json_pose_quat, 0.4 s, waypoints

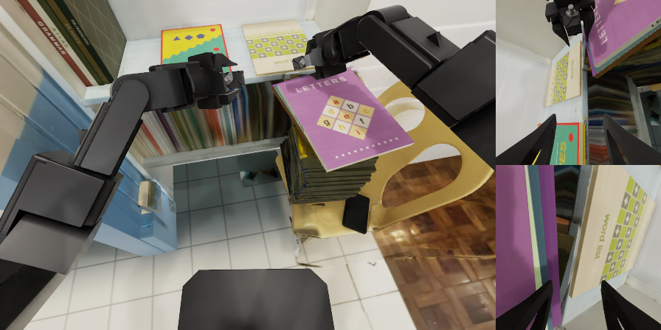R 767 -157 52, 60 27 -75, 69 31 66, 49. L 637 52 113, 65 -65 -39, -60 -12 -79, 50. Base. Camera 220 23 445, 50 0 -87, -1 -100 -1
{"right": {"position": [0.767, -0.157, 0.052], "rotation": [0.193, 0.510, 0.785, 0.294], "gripper": 0.049}, "left": {"position": [0.637, 0.052, 0.113], "rotation": [0.068, -0.510, 0.661, -0.546], "gripper": 0.050}, "base": [0.000, 0.000, 0.000]}

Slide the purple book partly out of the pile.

{"right": {"position": [0.739, -0.163, 0.054], "rotation": [0.186, 0.509, 0.788, 0.292], "gripper": 0.050}, "left": {"rotation": [0.069, -0.511, 0.661, -0.546]}}
